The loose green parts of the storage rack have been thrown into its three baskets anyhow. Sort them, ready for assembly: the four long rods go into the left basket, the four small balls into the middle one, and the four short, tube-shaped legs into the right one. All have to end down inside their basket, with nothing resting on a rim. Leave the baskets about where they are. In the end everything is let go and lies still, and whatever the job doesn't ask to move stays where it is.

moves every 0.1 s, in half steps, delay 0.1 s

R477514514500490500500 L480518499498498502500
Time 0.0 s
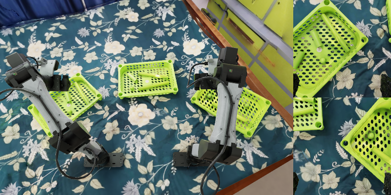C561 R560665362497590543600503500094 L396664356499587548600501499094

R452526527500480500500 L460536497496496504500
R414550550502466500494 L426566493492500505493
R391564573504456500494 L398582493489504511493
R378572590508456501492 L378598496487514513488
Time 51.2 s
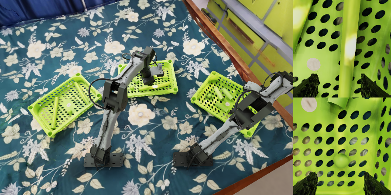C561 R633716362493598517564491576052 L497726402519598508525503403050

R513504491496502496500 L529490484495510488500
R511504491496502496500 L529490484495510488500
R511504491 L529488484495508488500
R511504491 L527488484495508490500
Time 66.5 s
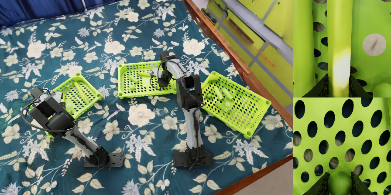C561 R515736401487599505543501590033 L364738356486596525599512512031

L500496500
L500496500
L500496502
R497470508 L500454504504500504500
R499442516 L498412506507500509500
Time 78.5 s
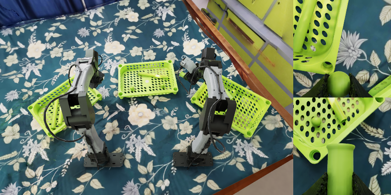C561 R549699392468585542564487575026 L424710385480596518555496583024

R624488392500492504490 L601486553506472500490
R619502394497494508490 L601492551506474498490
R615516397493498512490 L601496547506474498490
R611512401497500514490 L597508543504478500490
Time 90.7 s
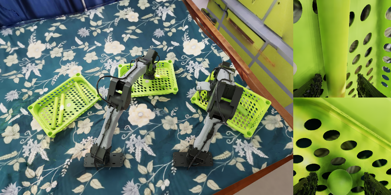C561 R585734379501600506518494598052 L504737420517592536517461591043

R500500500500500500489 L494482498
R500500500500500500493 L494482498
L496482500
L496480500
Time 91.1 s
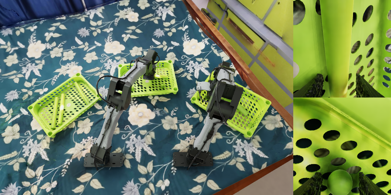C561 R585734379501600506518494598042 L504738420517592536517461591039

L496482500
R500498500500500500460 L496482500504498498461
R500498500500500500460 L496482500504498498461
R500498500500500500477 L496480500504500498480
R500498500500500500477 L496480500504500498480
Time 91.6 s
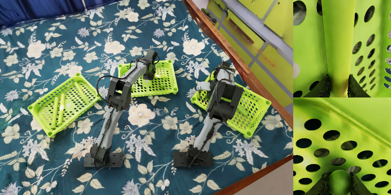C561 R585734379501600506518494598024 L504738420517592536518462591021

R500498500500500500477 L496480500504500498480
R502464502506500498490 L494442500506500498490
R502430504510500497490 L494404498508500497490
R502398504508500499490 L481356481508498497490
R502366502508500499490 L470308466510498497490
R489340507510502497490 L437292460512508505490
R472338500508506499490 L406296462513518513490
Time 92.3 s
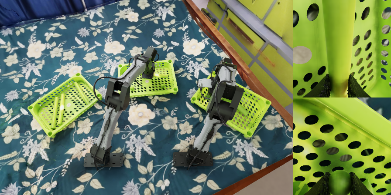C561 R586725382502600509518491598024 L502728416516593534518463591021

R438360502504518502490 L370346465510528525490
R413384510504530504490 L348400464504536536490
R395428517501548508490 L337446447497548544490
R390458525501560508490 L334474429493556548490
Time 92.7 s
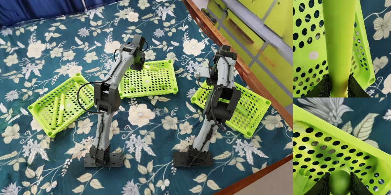C561 R577709387503599513524487596024 L484707415512592538530460587021

R396472531505574510490 L337480417489564549490
R401478539509582511490 L339470423491570547490
R409484546513588513490 L340464429491574545490
R414488550515590515490 L341468425487576545490
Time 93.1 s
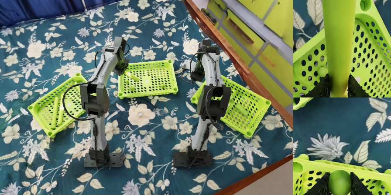C561 R558706393502599514551487585024 L457708405500596528558477578021

R416488559519592517490 L341474421481576541490
R415484566523590518490 L343476419475576538490
R411486574527590520490 L345492417468576532490
R406490580529588522490 L347508416462574528490
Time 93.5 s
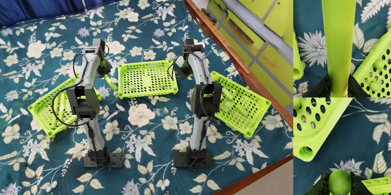C561 R542707399502599516580489559024 L430707397491598520581496559021

R404502582528584524490 L352506412461570519490
R404510584526580526490 L351504414461564513490
R414530580524566524490 L355510416461558507490
R425544577523552520490 L355516424464552504490
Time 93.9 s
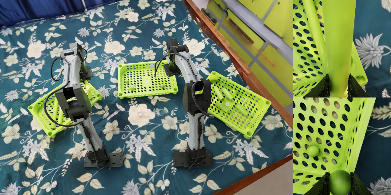C561 R527712408500598521596495526024 L403707386485599507593511535021

R452556563521534513490 L367538427468544500490
R470562554519522509490 L374558431472538496490
R489562541518512505490 L411584446480526495490
R498560536516508503490 L442602464488516497490
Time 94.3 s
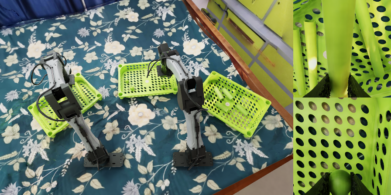C561 R519723413498597524599499510024 L379713376486599495597515520021

R498548534514506501490 L477604484496512498490
R498538534514504501490 L494600504500510500490
R498524534514502501490 L495576512504508502490
R498518528514502501490 L495558514506506502490
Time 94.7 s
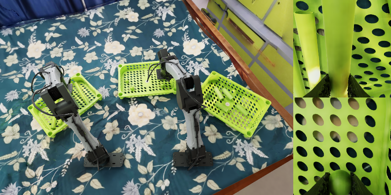C561 R519732414498597525600500508024 L374728371488599490598513516021

R498514526512502501490 L497542508506506502490
R498512524512502501490 L500536506504506502490
R499506522510502499490 L502528500
R499504520510502499490 L502520498
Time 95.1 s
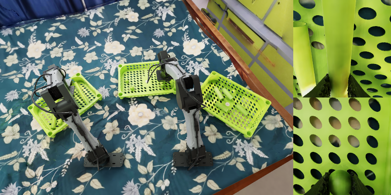C561 R519735415498596527600500508024 L373734373487599492598514516021

R501500520508500499490 L504516496
R501498518508500499490 L506514494
R501498518508500499490 L506514494
R501498518508500499490 L506508494
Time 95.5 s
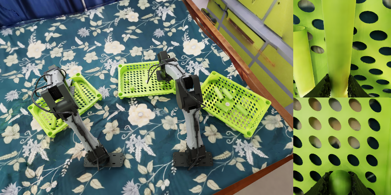C561 R519735415498596527600500508024 L373735373486599493598515515021

R501498518508500501490 L504506496
R501498516508500499490 L504506496
R501498516508500499490 L504506496
R501498516506500498490 L504506496
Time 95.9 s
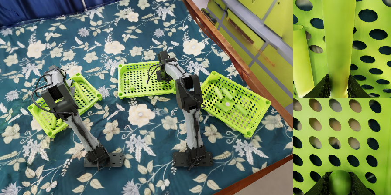C561 R518736415498596528600500508024 L373735373486599493598515515021

R501496518508500499490 L504506496
R501496518508500501490 L504506496
R501496518508500501490 L504506496
R501496518508500499490 L504504498
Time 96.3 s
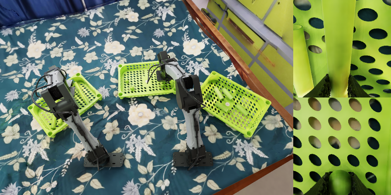C561 R519736415498596528600500508024 L373736373486599492598515514021

R501496516508500499490
R501496516508500499490
R501496518508500499490
R501496518508500499490
R501496518508500499490
R501496518508500499520 L502500500500500500520
R501496518508500499520 L502500500502500500520
R499496516506500500518 L502498500502500500518
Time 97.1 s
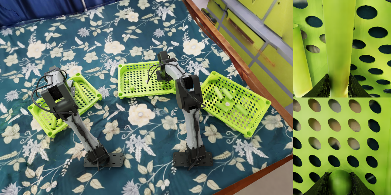C561 R519736416498596528600500507033 L374736372487599492598514513031

R499498510 L500496502
R500498506 L500490504
R500496506 L500490504
R500442506504500500500 L500434502
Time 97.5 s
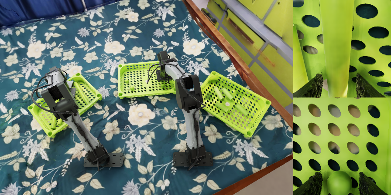C561 R519736417498595530600500507042 L374737372487599492598514513040

R500388504508500503500 L500378502508500503500
R493350489512494503510 L501336492526482508518
R486324471516488505510 L505310480545464513518
R465308450526476508524 L515300455563442510532
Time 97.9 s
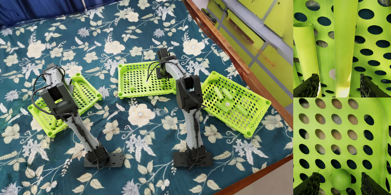C561 R518728417498595531600500508049 L373728373484599496597516516053

R444304442537464511519 L518310441576428505523
R431326423539458511526 L514342443572430501525
R425352421537454513516 L509364458568436499513
R430376433531458512516 L512386473550454495508
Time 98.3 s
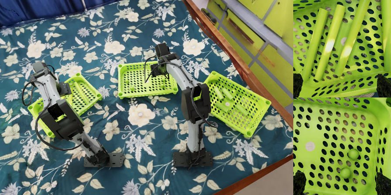C561 R511704407490589544598500522081 L377702361476595518587514547089

R438390442525464512508 L514400475535470492500
R451400453519472511505 L511428485522482493500
R461404455513478509500 L511444491516488495500
R478424466509484509500 L504472502512492495500
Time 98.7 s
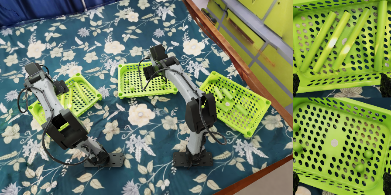C561 R501692399481584550593499537093 L378694357474593526580506560093

R490436475506488506500 L497492512510492495500
R491464489504492506500 L497490512510492497500
R488486499502492506500 L497490512510494497500
R488486499504494506500 L497488510510494497500
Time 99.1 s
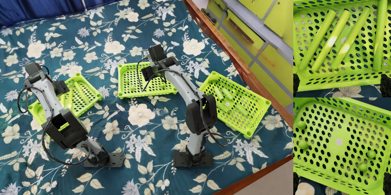C561 R500691397480584549592499539093 L378694357474593525579505560093

R488486499504494506500 L497486510510494497500
R488486499504494506500 L497486510510494497500
R490486499504494506500 L497486510510494497500
R488486499504494506500 L497486510510494497500
R490486499504494506500 L497486510510494497500
R492486499504494504500 L495486510510496499500
R492486499504494504500 L495486508508496501500
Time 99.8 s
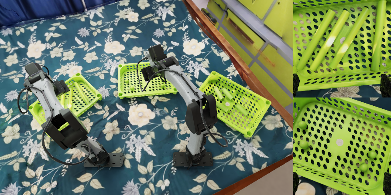C561 R499690397479584549592500540093 L379694357476593526579503562093

R492486499504494504500 L493488508506498500500
R492486499502496504500 L493486508506498502500
R492486499502496504500 L493486508506500502500
R492486499502496504500 L493486508506500502500
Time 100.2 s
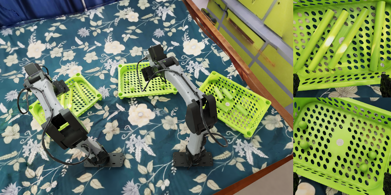C561 R499690397479584549591500540093 L379694358476594526578502563093

R492486499502496504500 L493486508506500504500
R492486499502496504500 L493486508506500504500
R492486499502496504500 L493486508506500504500
R492486499504496504500 L493486508506500504500
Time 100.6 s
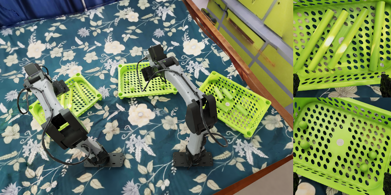C561 R499690397478584549591500541093 L379694358477594527578502563093

R494486502 L493486508506500504500
R496488502 L493486508506500504500
R498488502 L494488506
R498488502 L496488506
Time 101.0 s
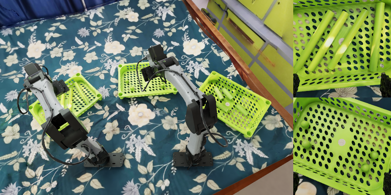C561 R499690396477584549591501542093 L379694358476593527578502563093

R498488502 L496490504
R498488502 L498490502
R498486502 L498490502
R498488502 L498490502
R498488502 L498490502
R498488502 L498490502
R500488502 L498490502
R500488502 L498490502
R500488502 L498490502
R500488502 L498492502
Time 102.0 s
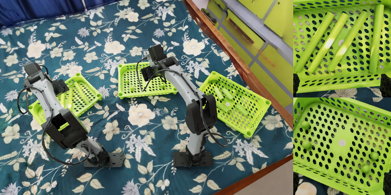C561 R499690397477584549591501542093 L378694358476593528578502563093

R500488502 L498494500
R500488502 L500494500
R500490500 L500496500
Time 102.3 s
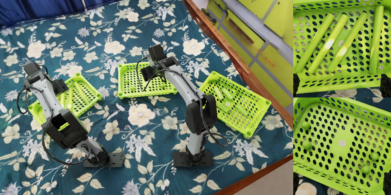C561 R498690397477584549591501542093 L378693359475593528578501563093

done
